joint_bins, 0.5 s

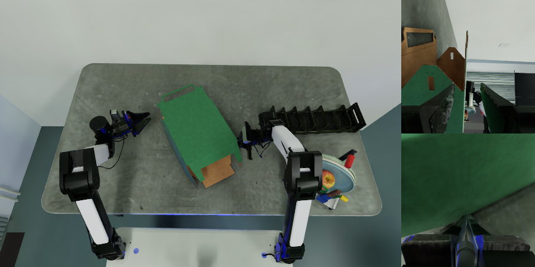R joints 6 127 91 -45 -49 -82, 426 -137 20, 0 75 -67, 100 0 1, 0. L joints 10 124 65 57 70 -89, 492 226 130, 50 -87 -2, 5 0 100, 35. Camera 15 13 959, 44 -1 -90, 2 -100 2

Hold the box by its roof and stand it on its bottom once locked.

128 127 125 132 127 128 0 126 144 147 132 127 122 101
